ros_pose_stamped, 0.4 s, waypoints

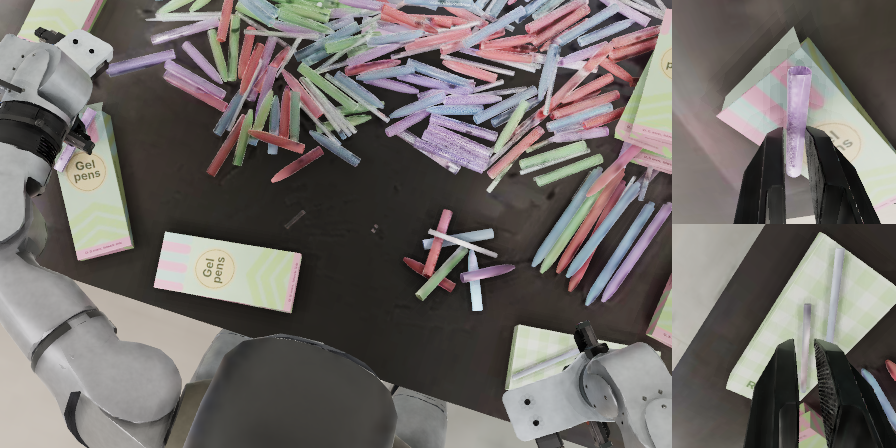R 144 -242 75, -2 1 -100, 77 63 -1, 9. L 238 354 41, -8 0 -100, -19 -98 1, 10. Camera 92 -3 951, 15 5 -99, 32 -95 0
right_pose: {position: {x: 0.1443, y: -0.2423, z: 0.0749}, orientation: {x: -0.428, y: -0.904, z: 0.002, w: 0.013}}
right_gripper: {position: 0.0095}
left_pose: {position: {x: 0.2378, y: 0.3535, z: 0.0411}, orientation: {x: 0.995, y: -0.096, z: -0.038, w: 0.002}}
left_gripper: {position: 0.0103}

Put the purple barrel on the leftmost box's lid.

right_pose: {position: {x: 0.1444, y: -0.2424, z: 0.0749}, orientation: {x: -0.430, y: -0.903, z: -0.001, w: 0.015}}
right_gripper: {position: 0.0084}
left_pose: {position: {x: 0.2372, y: 0.3520, z: 0.0363}, orientation: {x: 0.995, y: -0.095, z: -0.042, w: 0.003}}
left_gripper: {position: 0.0253}
